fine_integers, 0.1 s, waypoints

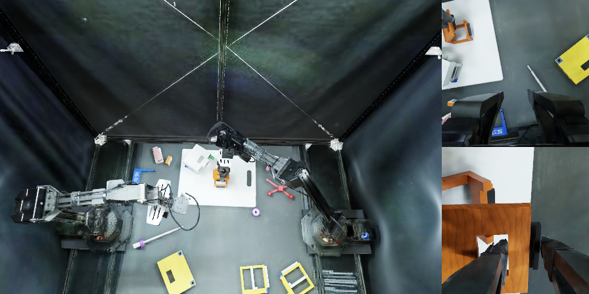R 209 -16 97, -64 3 -77, -77 0 64, 22. L 46 182 240, 3 -24 -97, -98 19 -7, 33. Camera -177 10 1254, 42 -2 -91, 2 -100 3
20918,-1591,9664,18214,-18386,-6862,2164,4610,18218,23990,18937,-23177,3057,3313

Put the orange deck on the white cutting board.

21389,-1849,8464,18062,-18503,-6834,0,4586,18211,23991,18930,-23226,3078,3422
